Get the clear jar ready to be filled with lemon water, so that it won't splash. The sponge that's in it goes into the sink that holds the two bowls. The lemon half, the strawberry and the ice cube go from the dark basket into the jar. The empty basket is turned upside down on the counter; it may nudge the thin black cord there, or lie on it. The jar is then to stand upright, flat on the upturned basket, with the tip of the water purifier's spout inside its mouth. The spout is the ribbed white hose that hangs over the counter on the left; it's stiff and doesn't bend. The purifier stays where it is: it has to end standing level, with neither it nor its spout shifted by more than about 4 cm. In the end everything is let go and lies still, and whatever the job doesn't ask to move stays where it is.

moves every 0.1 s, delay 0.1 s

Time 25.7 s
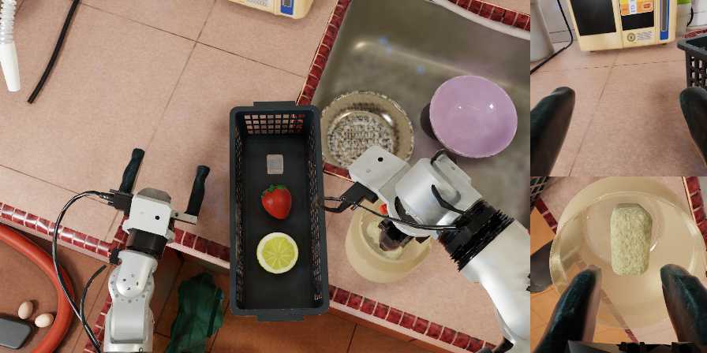C571 R544707299498600501575501566038e561649270 L467713331525507597595517474073e458711238

R497513499
R499514498
R499514499
R498511499
R498510499
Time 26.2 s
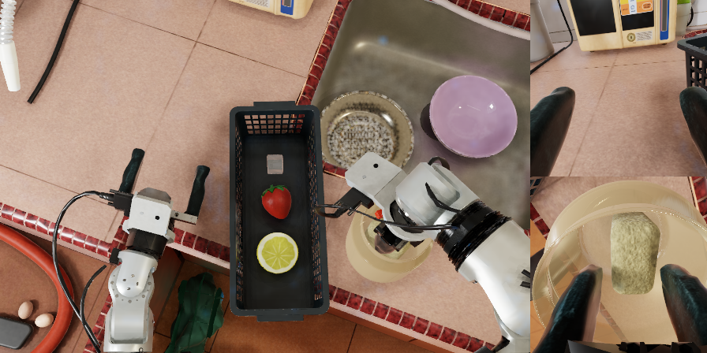C571 R544712299498600502575500566038e561650270 L467713331525507597595517474073e458711238

R498509499
R497509500e498500502
R497509500e497499502
R498507499499500501477
R499504498499500500477
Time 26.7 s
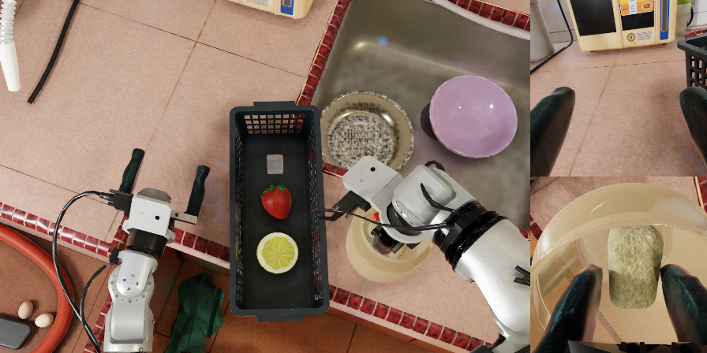C571 R543716299498600502575500566034e561651271 L467713331525507597595517474073e458711238

R499502499500500500487
R498501499500500500492
R498501499499499500492
R499501498499499500492
hold
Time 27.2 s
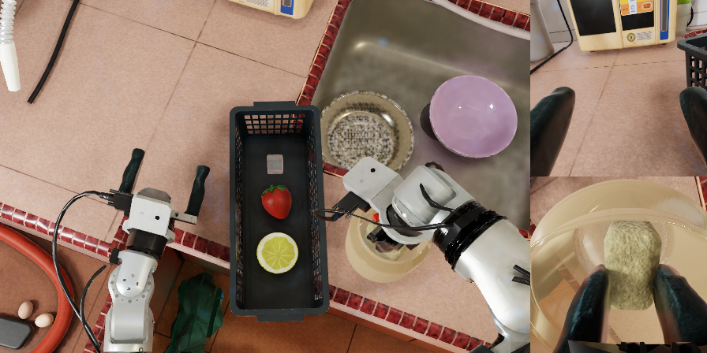C571 R543716299498600502575500566025e561651271 L467713331525507597595517474073e458711238

hold
hold
hold
R500477500
R500453500
R502438500
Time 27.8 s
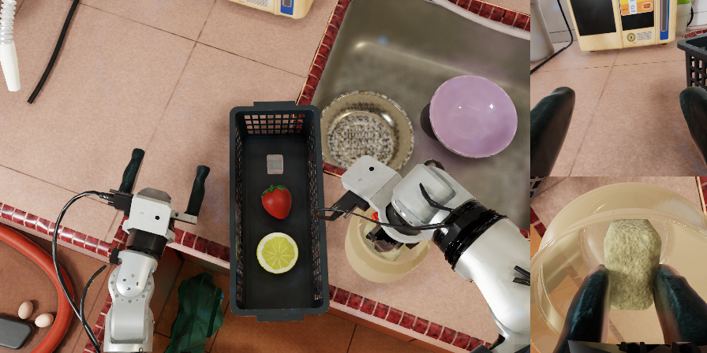C571 R542711300497600502574501567025e560649270 L467713331525507597595517474073e458711238

R504439498
R511445502501505500490
R517450507503509500490
R526473515507514501490
R533493522511517502490
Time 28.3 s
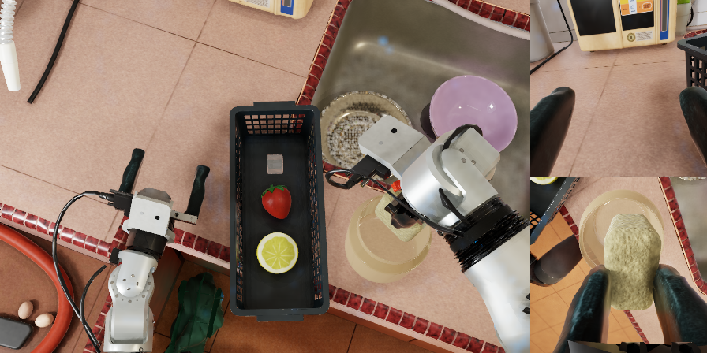C571 R544685301495600506577500563025e557636265 L467713331525507597595517474073e458711238

R534506525513519504490
R531506527514518504490e511509498
R527507526514518505490e509509499
R528510525514519505490
R528516523513520505490
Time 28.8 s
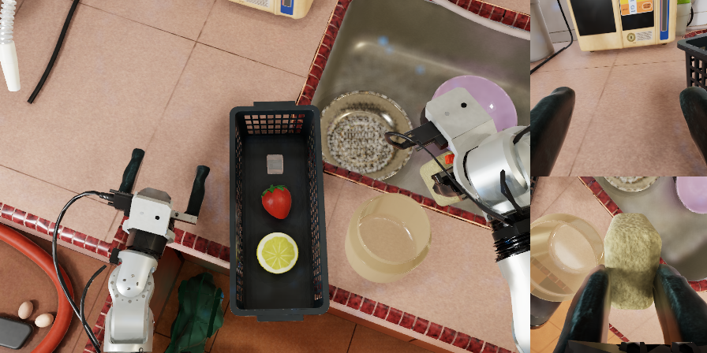C571 R558689312496597524592494539025e562639264 L467713331525507597595517474073e458711238

R523517524513520505490
R520521522512521505490
R519523521511521505490
R515527518510521504490
R513528517509521503490
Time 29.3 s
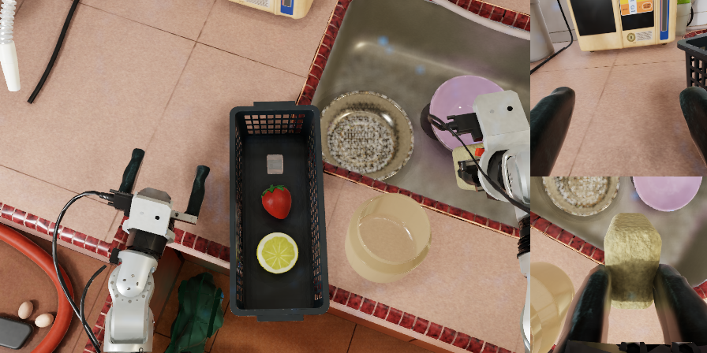C571 R570701319503592538600494508025e566649265 L467713331525507597595517474073e458711238

R505519514507514504490
R506519514507515503490
R509525513507517503490e502526503
R507521511506515503490e502525502
R506518513507513503490
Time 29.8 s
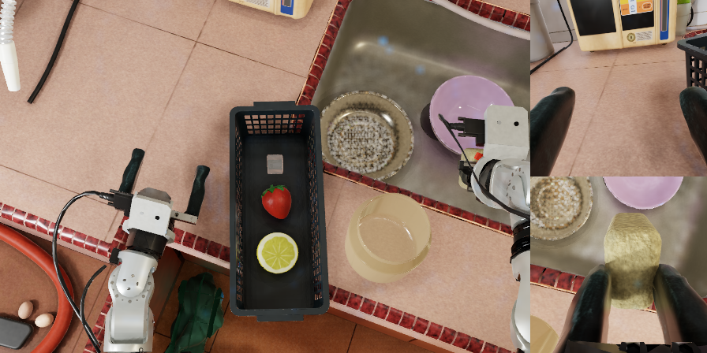C571 R573716323510590542598497483025e568659267 L467713331525507597595517474073e458711238

R509521513507513501490
R510528510506514501490
R507529507505511502490
R505527505504507501490
R504524503503505501490
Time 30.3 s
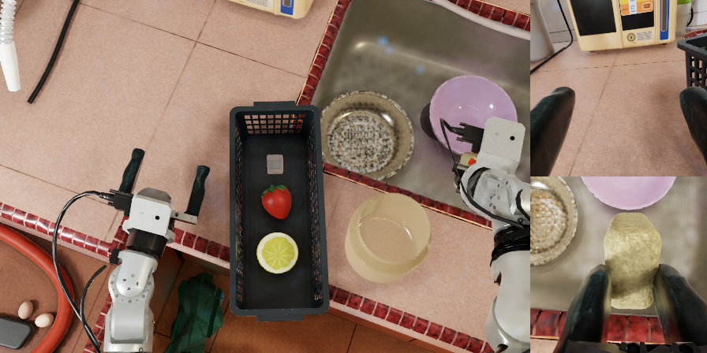C571 R575729327516588545594500467025e566669268 L467713331525507597595517474073e458711238

R505514502502503500490
R506512500502502499490e497515499
R506512499e497515498
R503511500
R503506503
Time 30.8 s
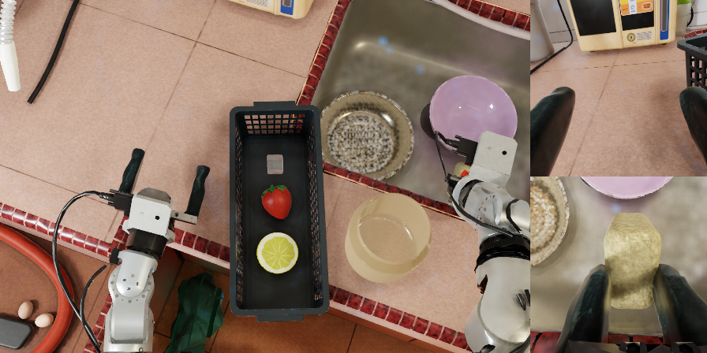C571 R576738326516587546593502464025e563676269 L467713331525507597595517474073e458711238

R503506501
R503507500
R504507499
R503508499
R504506499
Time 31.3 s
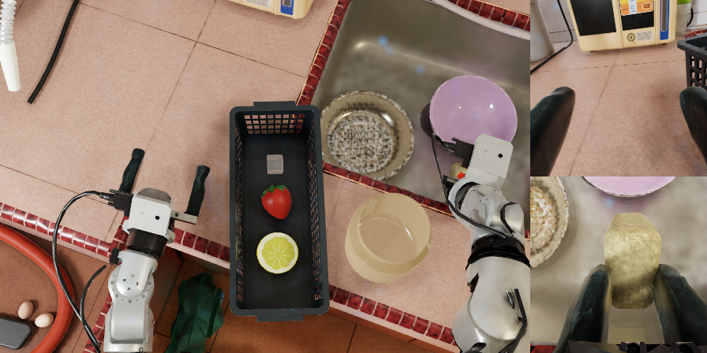C571 R575742327515587547593503464025e561678269 L467713331525507597595517474073e458711238

R504503499499501498518
R504501499499501498518
R503499499500500498511
R503498500
hold
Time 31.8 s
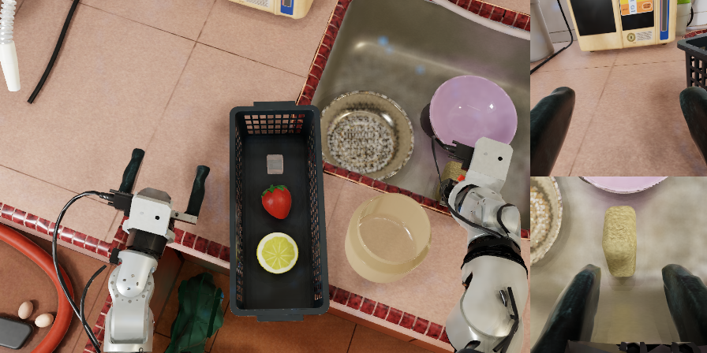C571 R576743326517587546593502463040e560679270 L467713331525507597595517474073e458711238

hold
hold
hold
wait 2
R499485499 L504493497497504502500
R499470497 L509487493493507505500
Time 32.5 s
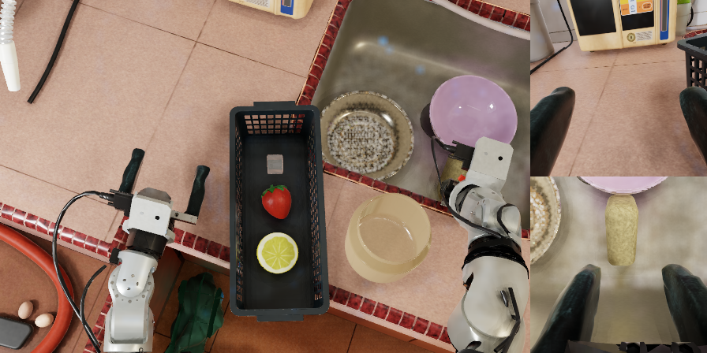C571 R577742326518587547593501463040e561679269 L467713330525508596595517474073e457711238

R492462496 L513482491491510506500
R487477497499497503500 L510488493493507503500
R487476497499494503500 L509489493493507503500
R489468497499492502500e509491492 L511486492492508505500
R489459496500490502500e510488491 L512482491490510506500
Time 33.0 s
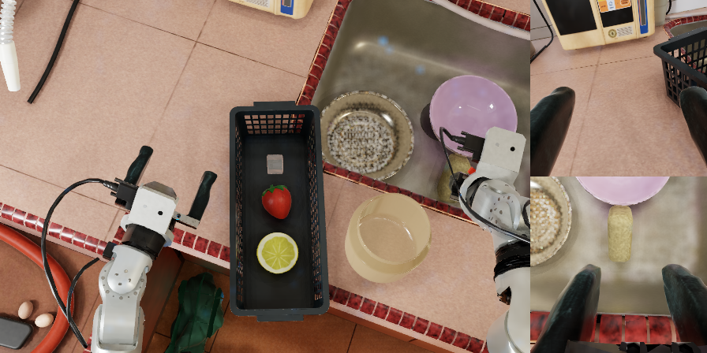C571 R576729325517587546594500466041e569672265 L471707328535520592590521461073e453710240

R487458496500486501500 L515483489488511507500
R489458495499483500500 L515485487486511508500
R489470496499485500500 L511491488488508506500
R490472494498484500500 L512496487487508507500
R489470492498482500500 L513498486486509509500
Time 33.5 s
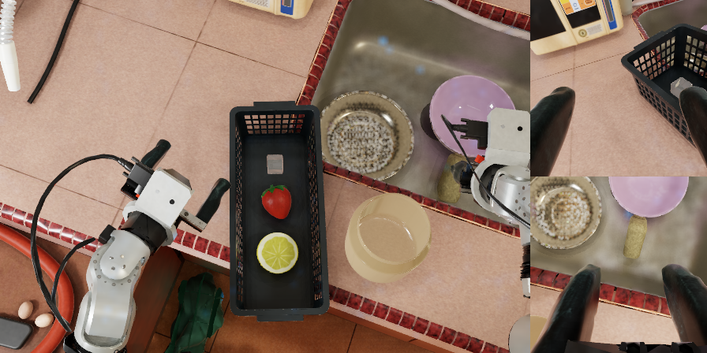C571 R571712323505587549599502485041e572664262 L478699324546538581580523444073e447704250

R493476494498487499500 L509498489489507508500
R492479492496486498500 L510503488487506509500
R489475491496483498500 L513504487485507510500
R487471489494480497500 L515506484483509513500
R488475486492480496500 L514512482482508514500
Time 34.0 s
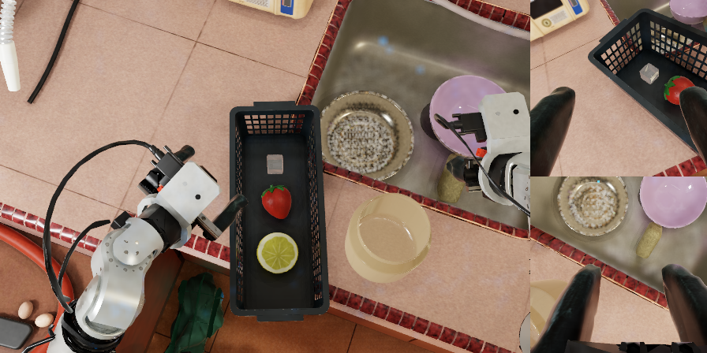C571 R566698321493588547599502512041e571655263 L485697319549557566567523430073e445695261

R488481485490481494500 L515515482481507515500
R487486484489481493500 L521515476478510513500
R486490484488482492500 L521515476478510513500
R484492485487483492500 L516515480480508513500
R484494486487483491500 L516514482481507514500
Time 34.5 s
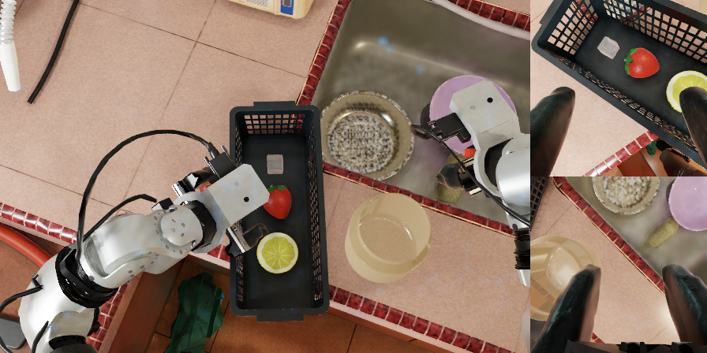C571 R559688314486594531591500541041e567646264 L494702311541581542550518416073e445677272

R485494486488483491500 L516513483481507514500
R492497490492489494500 L509508489487503509500
R492497492493491494500 L507507492489502508500
R490496493493490495500 L509504492490503507500
R490494494494489494500 L511502494490503507500
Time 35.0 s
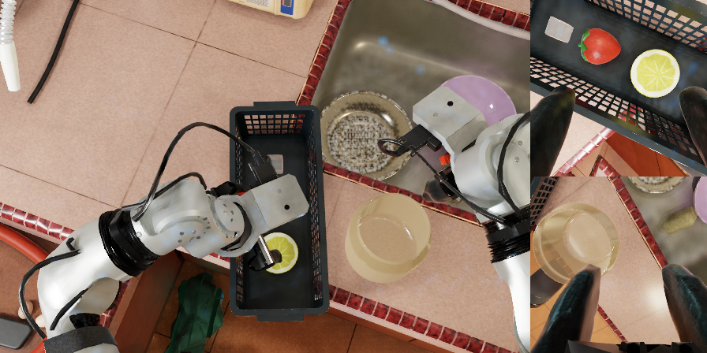C571 R553684309490598515581500559041e562641265 L500707304528594519538507408073e453667278

R494497496496493496500 L505501499494500504500
R496497497497495496500e491491501 L504500500496500503500
R495497497497495497500e490490501 L505498500496500503500e509484501
R493498496496494498500 L507497500496501503500e512481501
R493500496495494498500 L506499500496500503500
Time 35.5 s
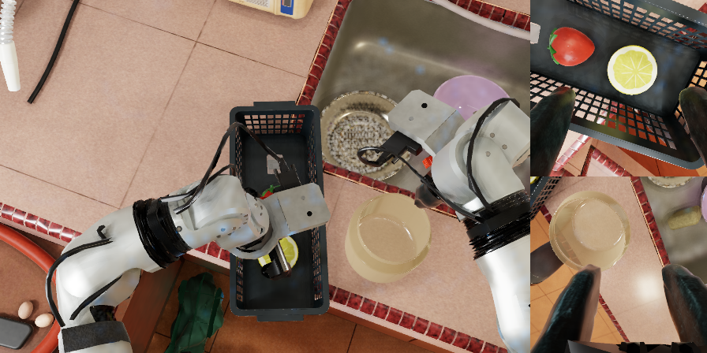C571 R550682307494600508573499568041e558637266 L503709300520598507532500405073e460661280

R493498497496495498500 L507500499496500503500
R493496497497495498500 L508498500496500503500
R497497499498497497500 L505496503e509484499
R500498501e493495500 L502496505e503486498
R500499502e494495500 L501496505
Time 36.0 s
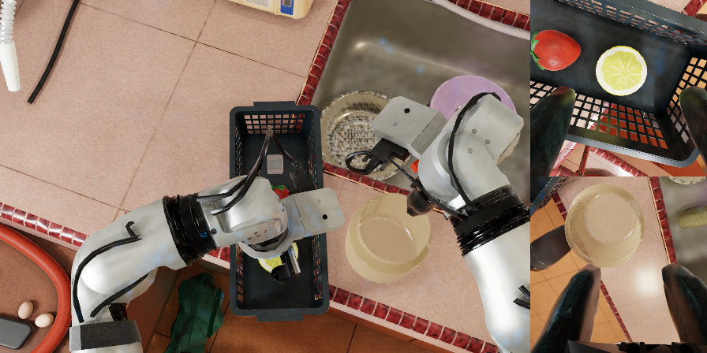C571 R548681304496600501568502573041e555635267 L505710299513599501529497404073e465657280

R499499502 L502496503499498498500
L503493505501498498500
R499500502 L503493506502498498500
R499500502 L502495505502498498500
L502496502
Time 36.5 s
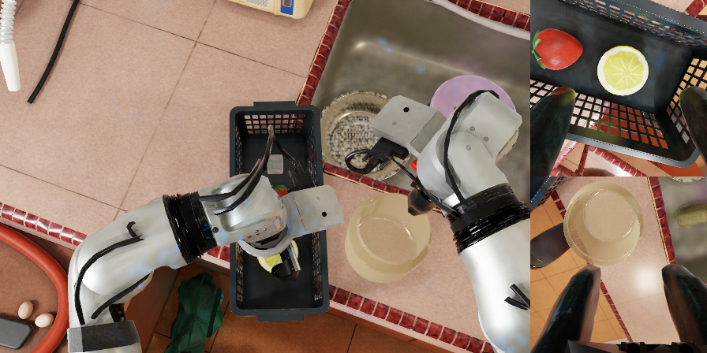C571 R548681305497600501568501573041e554634267 L505710299514599501530496405073e465655280

L501497501
hold
hold
hold
hold
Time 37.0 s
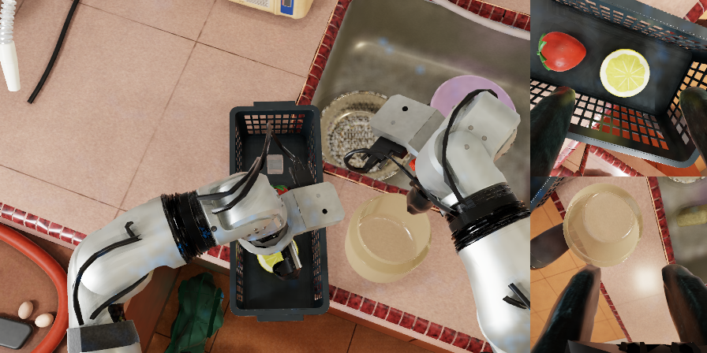C571 R548681305497600501568501573041e554634267 L505709300515599501531497405073e465655280

L499515499
L499529499
L500531498
L501528499
L501525500
L500523500e501507500
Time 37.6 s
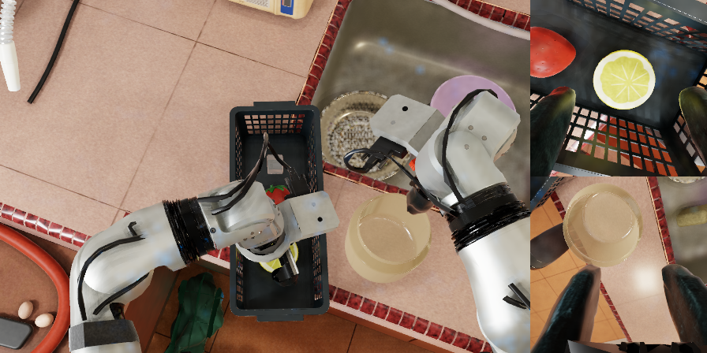C571 R548681305497600501568501573041e554634267 L505719299515599500532495405073e464661281

L500515500e501501500
L500513498
L501512497
L501512497
L501512498
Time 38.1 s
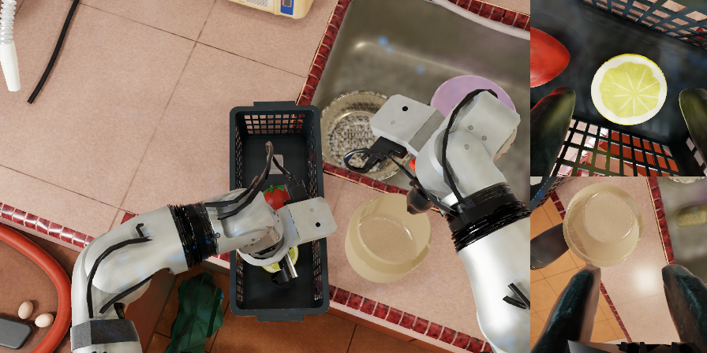C571 R548681305497600501568501573041e554634267 L505725300515599501532496405073e464663281

L500511499
L500511499
L500511499
L501508499
L500505499500501500475
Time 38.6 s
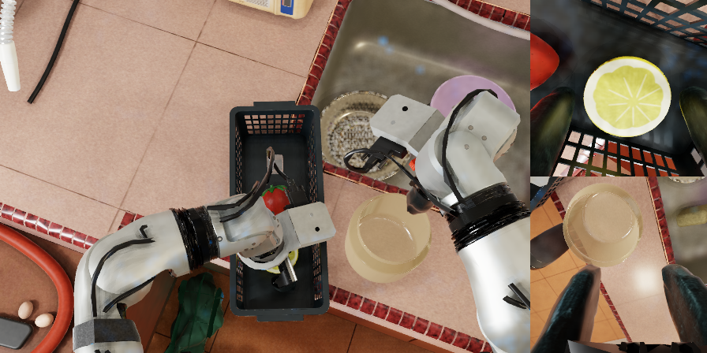C571 R548681305497600501568501573041e554634267 L505729299515599501532497405073e464666281

L500504499500501500475
L500503498499501500487
L500503499500501501491
L500503498500501501491
L500503498500501501491
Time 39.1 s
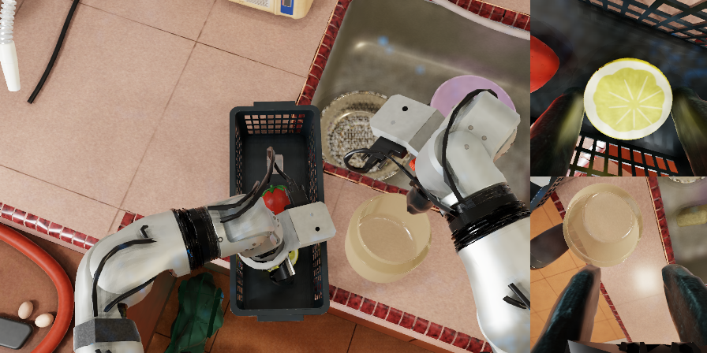C571 R548681305497600501568501573041e554634267 L505729300515599501531497405058e464665281

L500503498
L500503498
L500503498
L500502498
L500503498
L500503498
L500502498
L500502498
L500503498
L500503498
L500503498
L500503498
L500503498
L500488498500502498490
L500472498500503496490
L502460498501504494490
L504470497500503495490
L505470496501503493490
L505464498502503489490
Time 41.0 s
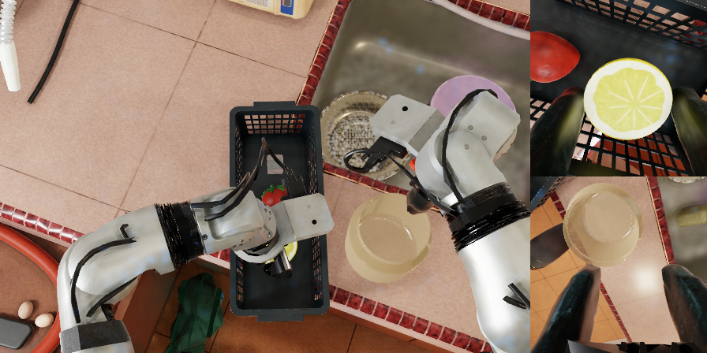C571 R548681305497600501568501573041e554634267 L505719300520598503528497404058e460660280

Re497495498 L505462500503503489490
Re496494497 L509471500503503485490
L512477501504502480490
L513480504506501477490
L515481505508502477490
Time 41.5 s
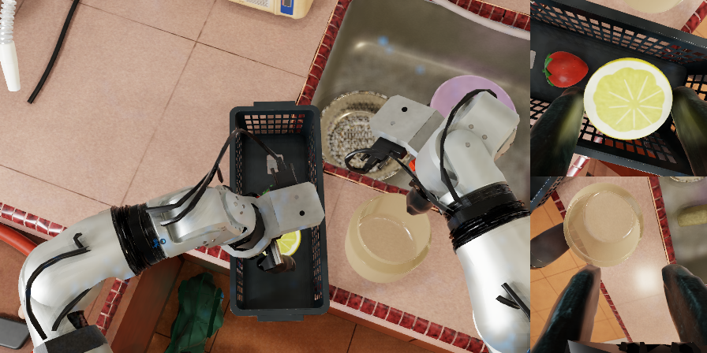C571 R548681305497600501568502573041e553633266 L506708301540592507526495404058e451657277

L515481505509501476490
L515480506509500476490
L515480506510499477490
L515480507511498477490
L513481508512496478490
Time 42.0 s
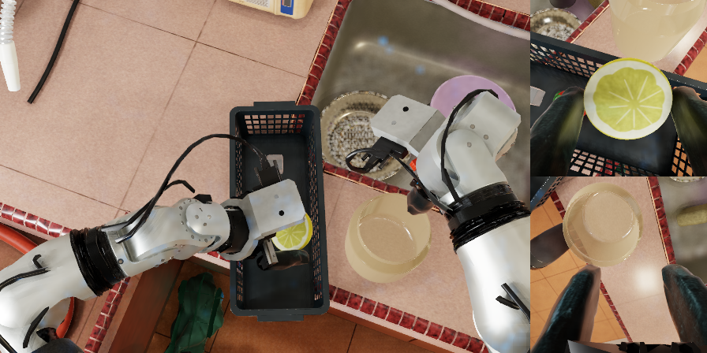C571 R548681305497600501568501573041e552633266 L511703303567573516527496404058e441664272

Re497495498 L513481508513494478490
Re496495498 L513481508513493479490
L512481508513491480490
L511482509513490481490
L511483507514489481490
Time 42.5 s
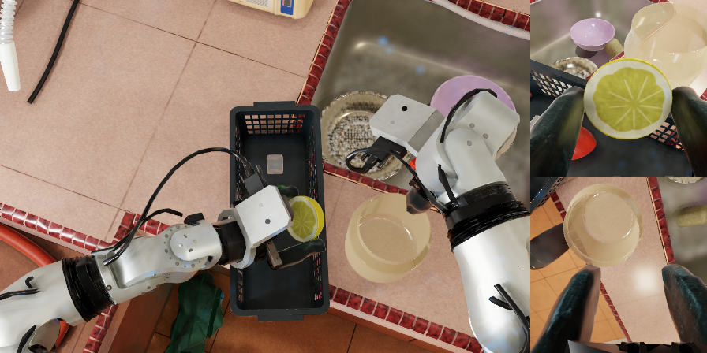C571 R548681305497600501568501573041e551632266 L515699306581547534538501408058e437674267

L511484507514489482490e504531491
L511484506514488482490
R485500501 L509483507513488483490
R469499502 L507483507513488484490
R470498502 L505487504510492488490
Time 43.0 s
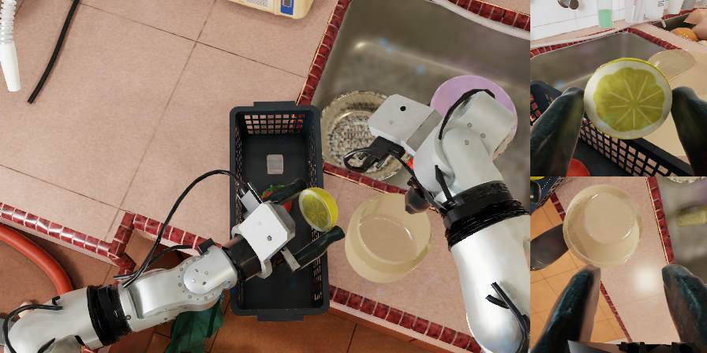C571 R546681305498600501568501573041e550632267 L519696309581519555556504417058e440687264

R471497502 L504491504509492490490
R472497503 L504492504508492490490
R471498502501502501500 L505493502508492489490
R481498501 L503494501506495493490
R486498501 L503494500505496494490
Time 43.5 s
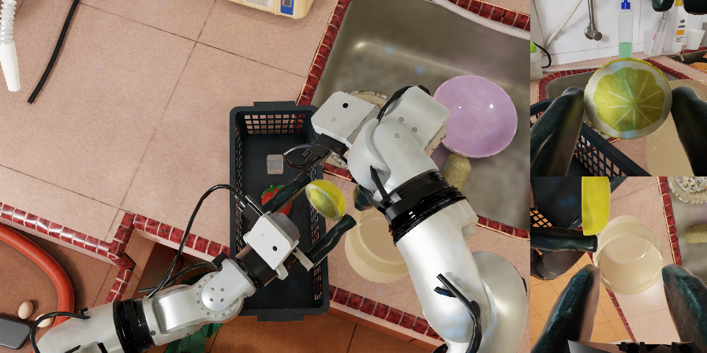C571 R532681306498600501568501574041e541632269 L521694311574501567567504426058e445695261

R487498501 L503494500504497495490
R486499501 L503495499504497494490
R489499500 L502495499504497495490
R490499500 L502495498503498495490
R491500500 L503495498503499496490
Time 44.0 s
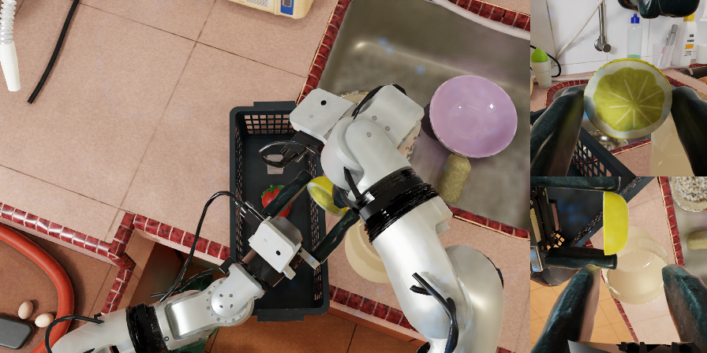C571 R526681307498600502568500573041e537632270 L521693312570493571571503430058e448698260

R492500501 L503496498503499496490
R492500501 L503496498503498496490
R493499500 L502496498502499496490
R497499500 L502496497
L502496497
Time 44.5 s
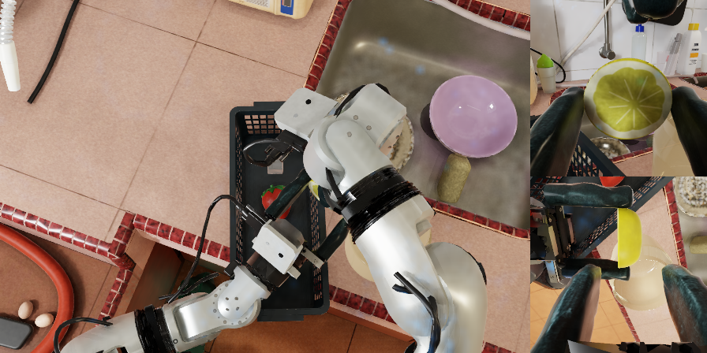C571 R523681307498600502568500573041e534633271 L522693313567488573574503432058e450700259

L503496496
L503496496
L502497497
L501498497
L501499498
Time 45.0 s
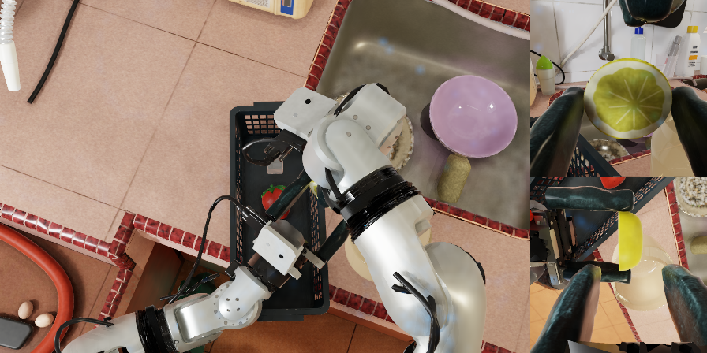C571 R523680307497600502568500573041e534633271 L522692312567487573573502432058e450700259

hold
hold
hold
R500510501
R499519502
R497522501
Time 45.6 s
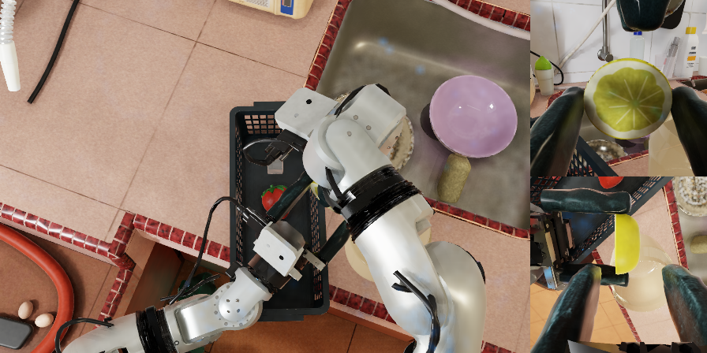C571 R523682307498600502569500572041e534634271 L522692312568486572573502432058e450700259

R496516501
R497513500
R498511499
R498510498
R498509499
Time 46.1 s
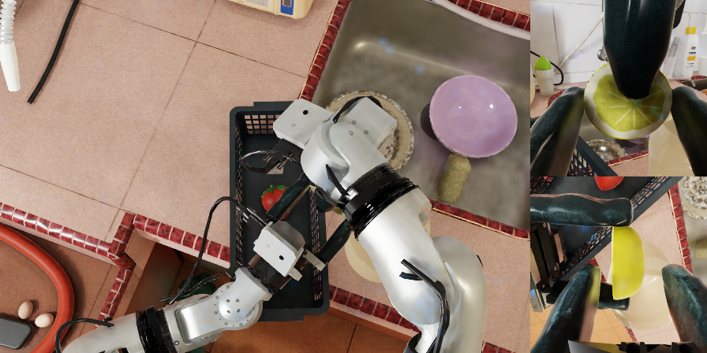C571 R522690308498600502569500572041e536637274 L522692312568486572573502432058e450700259

R498508499
R498508499
R498508499
R498505499500499501471
R498502499500499501471e499497498
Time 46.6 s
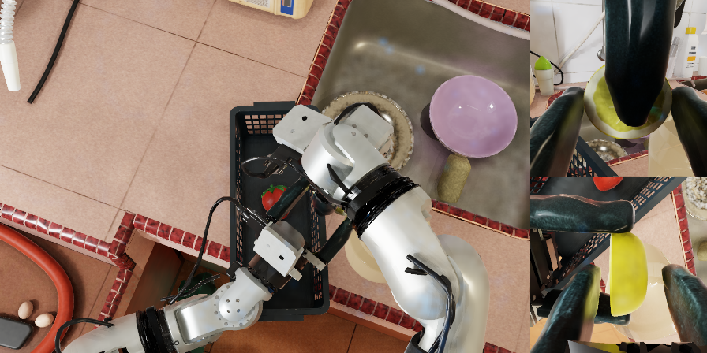C571 R523693308498600502569500572035e537639274 L522692312568486572573502432058e450700259

R498500499500500501483e498496498
R500500500500500501490
R499500500500500501490
R499500500500500500490
hold
